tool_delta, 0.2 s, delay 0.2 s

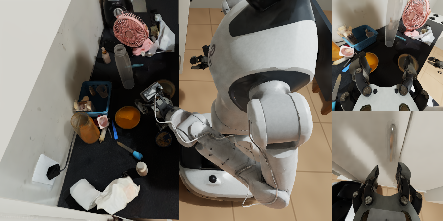R 162 970 889, -98 17 -11, -11 0 99, 49. L -75 671 449, -65 25 72, 72 -9 68, 93. Camera 1216, 0 87 49, 100 0 0

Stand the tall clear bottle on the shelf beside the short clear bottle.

R500500500500500500502 L576528582499487509501
